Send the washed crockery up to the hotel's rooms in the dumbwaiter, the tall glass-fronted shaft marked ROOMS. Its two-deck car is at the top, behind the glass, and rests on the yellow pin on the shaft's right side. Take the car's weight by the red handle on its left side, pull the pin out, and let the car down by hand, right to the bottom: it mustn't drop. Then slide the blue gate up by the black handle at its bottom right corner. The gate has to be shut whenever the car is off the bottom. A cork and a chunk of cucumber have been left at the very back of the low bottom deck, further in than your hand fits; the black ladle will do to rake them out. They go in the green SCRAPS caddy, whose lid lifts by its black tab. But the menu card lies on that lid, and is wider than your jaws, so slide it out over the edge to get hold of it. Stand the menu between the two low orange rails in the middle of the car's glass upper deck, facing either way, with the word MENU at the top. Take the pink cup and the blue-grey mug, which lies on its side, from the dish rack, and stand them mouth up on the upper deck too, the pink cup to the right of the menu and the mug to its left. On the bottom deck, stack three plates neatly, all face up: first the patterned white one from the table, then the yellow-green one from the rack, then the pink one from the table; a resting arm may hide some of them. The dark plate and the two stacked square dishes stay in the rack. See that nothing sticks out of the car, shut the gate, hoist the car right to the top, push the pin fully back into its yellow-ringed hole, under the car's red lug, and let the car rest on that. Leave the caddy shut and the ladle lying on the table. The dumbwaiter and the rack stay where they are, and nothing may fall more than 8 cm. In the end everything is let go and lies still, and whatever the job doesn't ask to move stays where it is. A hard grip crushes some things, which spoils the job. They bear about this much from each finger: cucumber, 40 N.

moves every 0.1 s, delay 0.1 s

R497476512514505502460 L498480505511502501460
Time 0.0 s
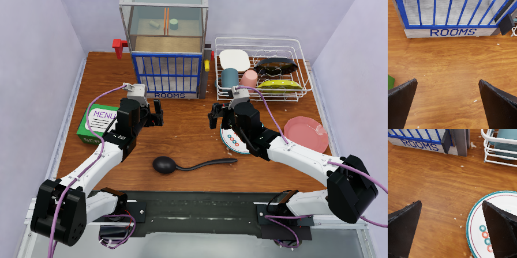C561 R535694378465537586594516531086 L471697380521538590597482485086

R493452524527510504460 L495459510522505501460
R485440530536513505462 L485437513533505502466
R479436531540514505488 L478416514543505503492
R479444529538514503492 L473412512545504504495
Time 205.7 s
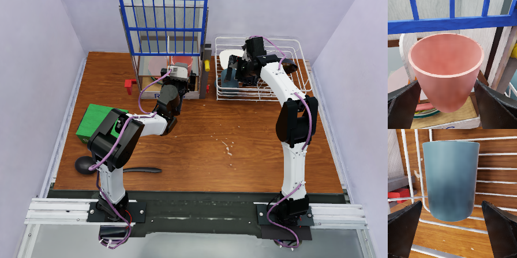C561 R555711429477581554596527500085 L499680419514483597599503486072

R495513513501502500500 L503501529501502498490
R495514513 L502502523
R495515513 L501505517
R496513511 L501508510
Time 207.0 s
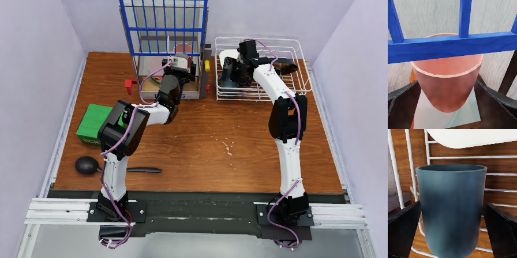C561 R553719435478580555596527499085 L500681430516479597599502484072

L500504500
L500504500
L500504500
L500504500
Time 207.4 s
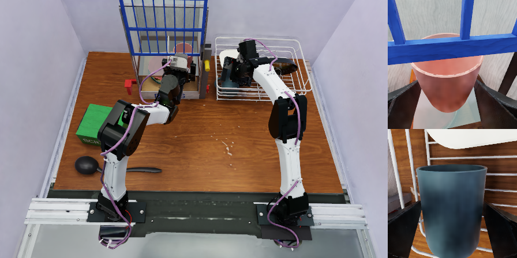C561 R553719436478580556596527498085 L500681430516480597599501484072

L499505500
L499504500
L500504500
L500504499
L500504499
L499504500
L499504500
L500504500
L500504499
L500504499
L500504500
L499504500
L499504500
R501499500500500500460 L500504500499499500514
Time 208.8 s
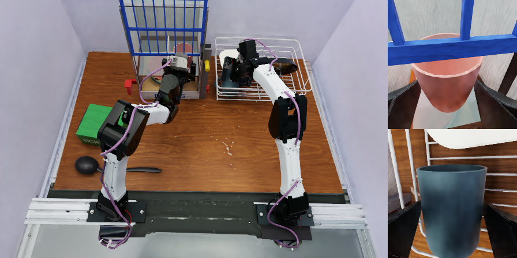C561 R553719436478580556596527498085 L500681430516480597599501484072

R501500500500500500460 L500504500499499500508
R500499500500500500460 L500504500499499500507
R500499500500500500460 L497504501
R500499500500500500460 L497504501
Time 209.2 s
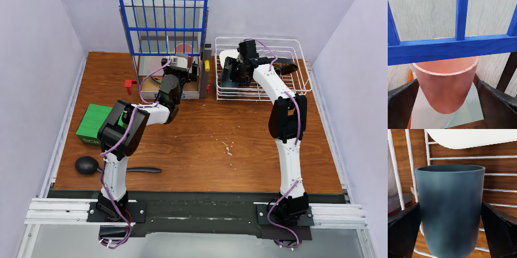C561 R553719436479580556596527498079 L500681430517480596598500482079

L497504501
L497504501
L497504501
L497504501
R509500497498501494490 L495501493
R517501493496502488490 L493499485501497499500
R520490497499502483490 L491500472500498499500
R520484501502502480490 L492499460501499498500
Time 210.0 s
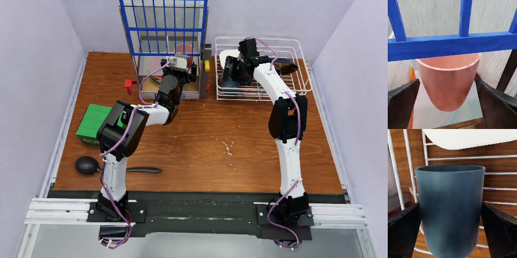C561 R555716436484581557598522496079 L499681428516481597599500484079

R514474501506501480490 L500498451500505493500
R508467498509501481490 L509496445499510487500
R504459492511500485490 L516494439496518477500
R503442489514500488490 L522491433494525469500
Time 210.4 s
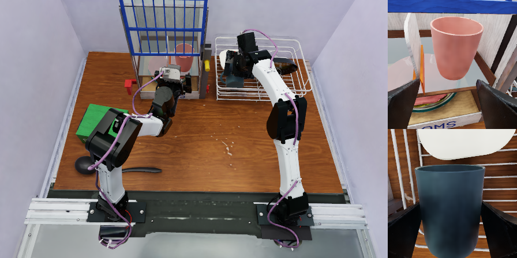C561 R557710438496578562600508496079 L496686415517487598598494483079

R498427482515497494490 L523475431494528460500
R493417481517495500490 L524463431494530454500
R485425463510486507490 L526463431492530452500
R479439446501477512490 L526469430488531452500
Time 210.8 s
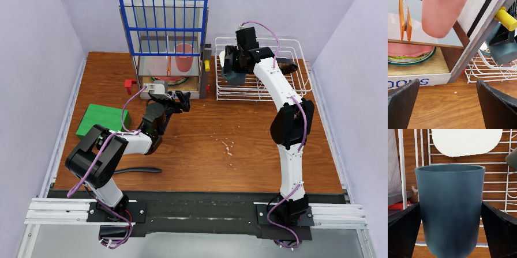C561 R555693432497571570600504500079 L497690395532496595586459470079

R476459429490468518490 L525474430484531454500
R475472418482461522490 L524474430481530455500
R472487415477458525490 L524468431481530455500
R471496416474457528490 L525464432481531455500
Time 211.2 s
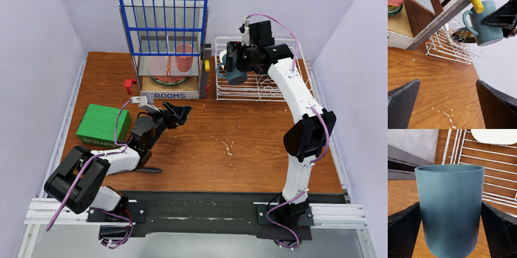C561 R548676416468570564595520525079 L501689377549499587553421469079

R465508422474459530490 L529467448480530459500
R458515425473461531490 L533471463480528463500
R460520434476468526490 L532476485484523472500
R465518445479474522490 L530478499488518478500
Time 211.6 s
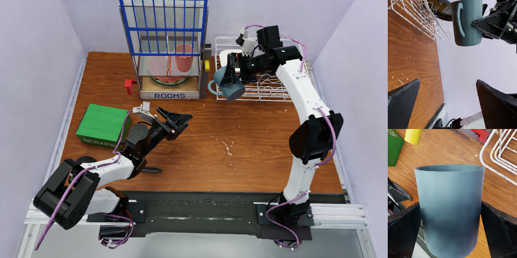C561 R540679398435569531574550545079 L506688364565502576515402489079

R477511462486483516490 L524469502499513484500
R484507474490488511490 L516459500508509487500
R490505482492492507490 L510458496513506490500
R494504486494494506490 L508460496515505492500
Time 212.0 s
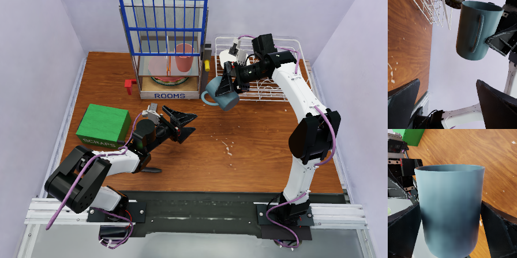C561 R535681390423563515561563548079 L511691365571508570504400507079

R495505487494495505490 L507461497516505493500
R495506488494495504490 L507461497516505493500
R496506490495496503490 L506463497516504494500
R497505492496497502490 L504470498514502495500
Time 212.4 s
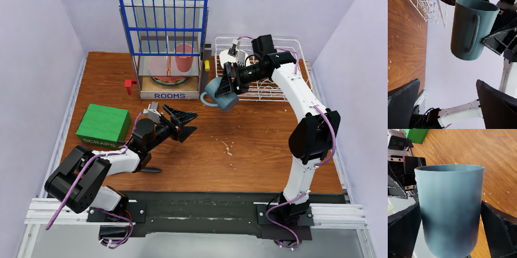C561 R533680388421560511557566549079 L512687365574502568500400503079

R498506494496498501490 L502479498511501497500
R499505496497499500490 L501486498508500498500
R500503499 L501491498505500498500
L501495499
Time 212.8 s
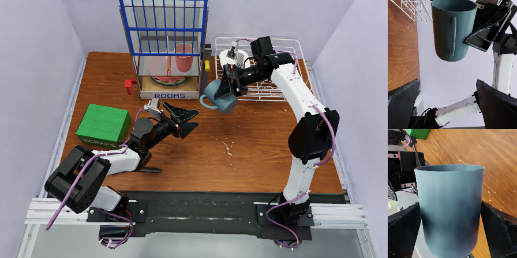C561 R533681386420559508555568548079 L512682365574495567498400495079

hold
hold
L500504501
L500505501
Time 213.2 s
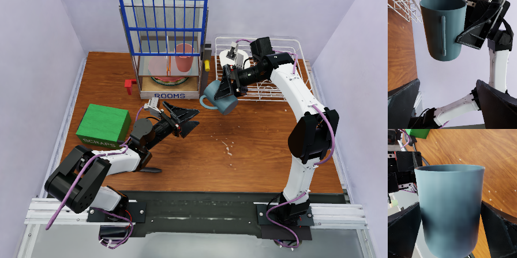C561 R533682386420559507555569548079 L513681364574492566496400492079

L499504501
L499504501
L499503501
L499503501
L499503501
L500503500
L500503500
L500503500
L500503500
hold
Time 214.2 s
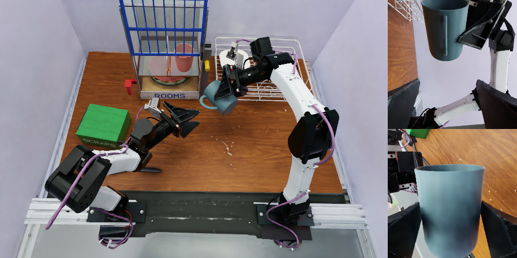C561 R533682386420559507555569548079 L513681364574493566497400493079

hold
hold
L502504502498500501476
L504508505497499502476
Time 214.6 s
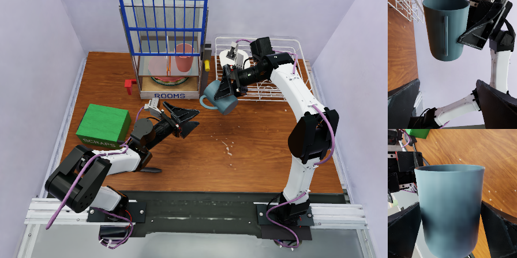C561 R533682386420559507555569548079 L513681364574493567497400493075

L504507505497499502482
L503503504
L501496503
L501492503
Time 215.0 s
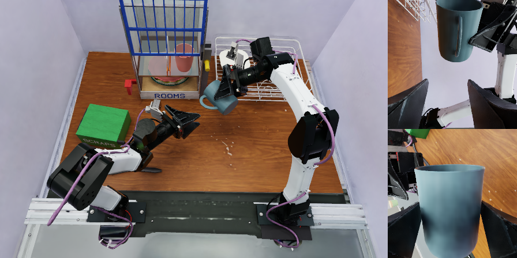C561 R533682386420559507555569548079 L514685365574498567500400498054

L501491503
L501491502
L506489506504500500500
L511490508505500502500
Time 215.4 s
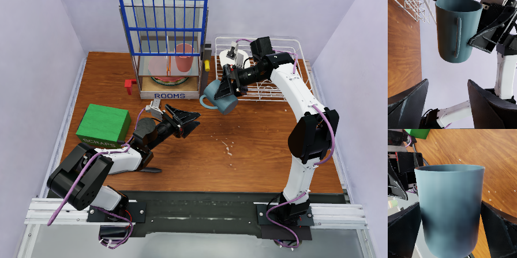C561 R533682386420559508555568548079 L514684366574498567499400497054

L518492513504500503500
L521497516503500504500
L521503518501500504500
L519505518500500503500
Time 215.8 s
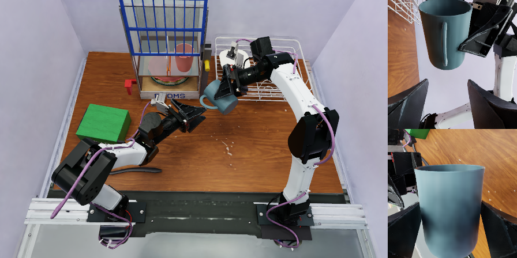C561 R533682386420560508555568548079 L520680370575496566500400493054

L516504515
L513503512
L508502507
L504502503
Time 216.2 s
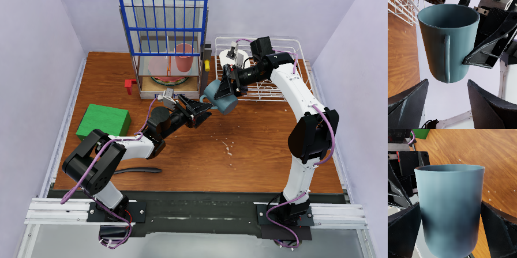C561 R533682386420560508555568548079 L525681374575497566501400494054

L501502501
L500502501
L500502501
L500502501
hold
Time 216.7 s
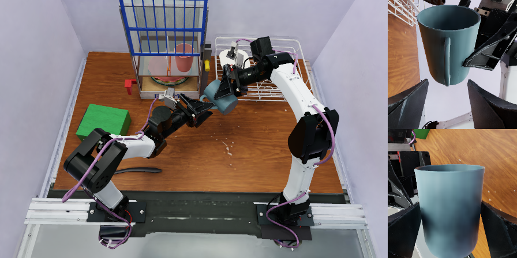C561 R533682386420560508555568548079 L525681374575497566501400494054

hold
hold
L500500500501500500460
L500500500501500500460
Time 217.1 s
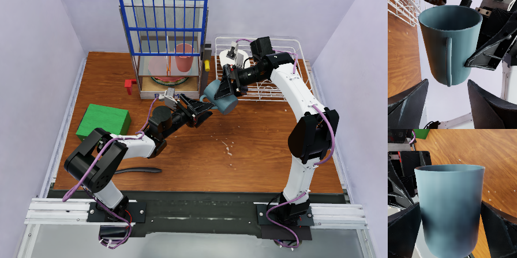C561 R533682386420560508555568548079 L525682374575497566502400493049

L500499500500500500460
L500498500500500500484
L499499500500500500491
L499501499500500500495
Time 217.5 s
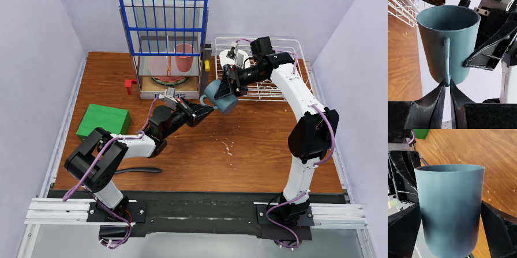C561 R533682386420560508556568548079 L525681375575497566502400493005

hold
hold
hold
hold
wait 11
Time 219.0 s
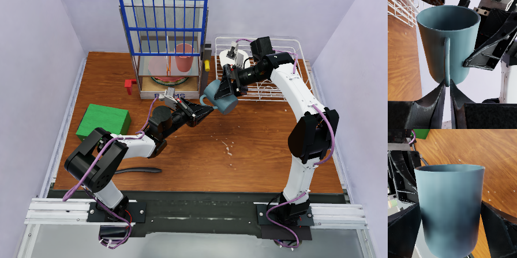C561 R533682386420559508555568548079 L525681375575496567502400493005

hold
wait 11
R500500500500501500514
R500500500500501500508
R500501500500501500508
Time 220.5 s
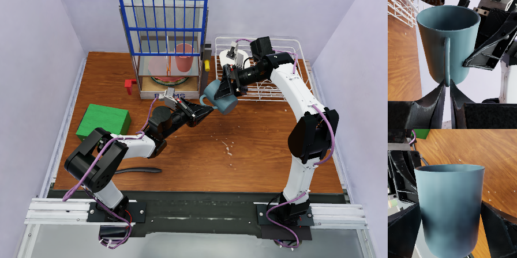C561 R533682386420559508555568548082 L525682374575497567502400493005

L500498501
L500495501
L501495501
L500495501
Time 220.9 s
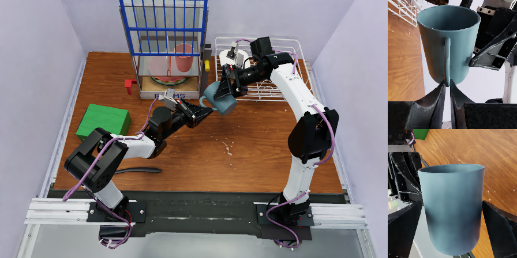C561 R533683387420560508556568547086 L525683374575499567504400494005

R500498499 L500494501
R500497499 L500493501
R508493492498498500500 L500492501
R515491485496497499500 L500493501
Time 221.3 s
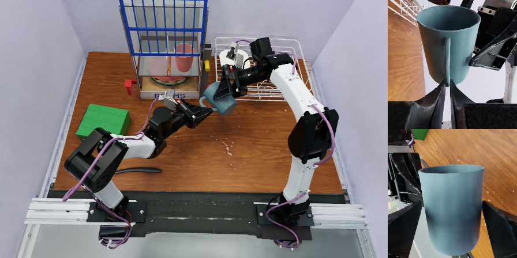C561 R533683387420560508556568547086 L525684374575499567504400494005

R529486491498499495500 L500492501
R540481499502502491500 L500493501
R538468511515505485500 L500493501
R532464517525507478500 L500494501
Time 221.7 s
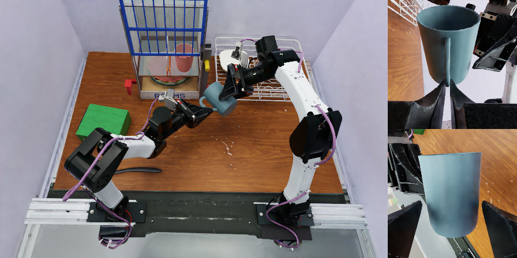C561 R541678387423563511560565547086 L525683374575499567503400495005

R514463511530508475500 L500494501
R500459507534508475500 L500495501
R493463505534510479500 L488501505510494510496
R493468509532513484500 L476507509518489520496
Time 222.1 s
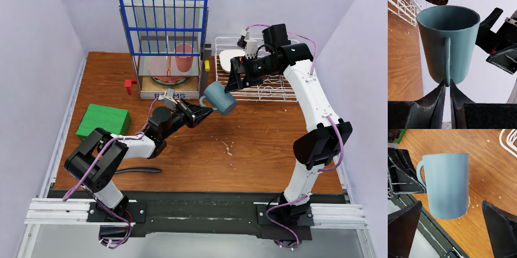C561 R541666387438571534572535560086 L525683374575498567503400493005

R500480515528518489500 L457508510526483531496
R503485520526521492500 L441512509529478538496
R502486522526523495500 L433519507528475543496
R498481521527523497500 L432523507527475547496
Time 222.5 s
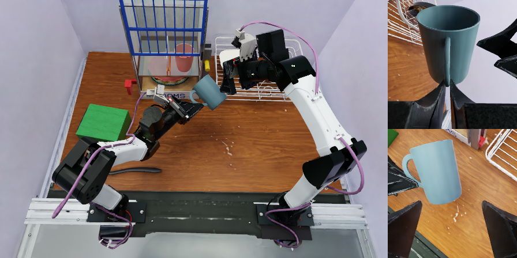C561 R539662385449565556581514557086 L511678377562493578530410468005

R496476520528523500500 L433526508523475550496
R496473520529524503500 L432528508521474552496
R497475519528525505500 L432526507518474553496
R497476518528525507500 L432526506516474554496
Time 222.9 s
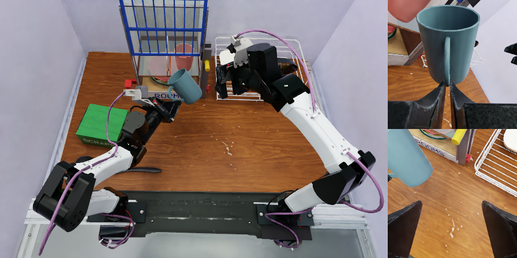C561 R536659385458553574587502548086 L494678379546491588566436459005

R496477516528526509500 L435521508513475552496
R496477515528526511500 L438516509512476548496
R494483511525525512500 L450520519506481540496
R493489508523523512500 L460526527500485532496
